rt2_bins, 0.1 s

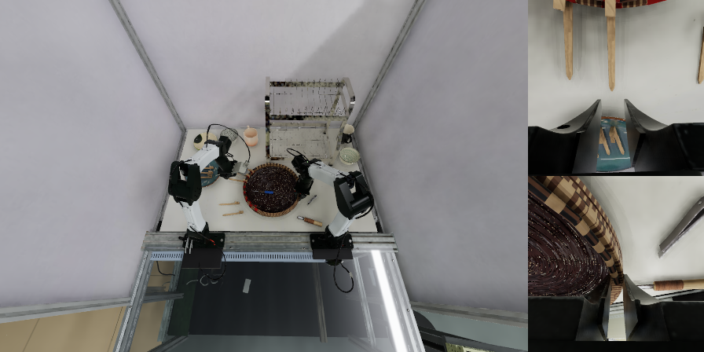R 218 -168 46, -1 0 -100, -44 -90 0, 14. L 335 216 74, -6 -26 -96, -98 19 1, 27. Camera -190 -4 979, 50 2 -87, 1 -100 -2

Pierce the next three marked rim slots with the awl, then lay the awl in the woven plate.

0 128 128 128 128 128 128 255 126 120 132 127 128 130 177
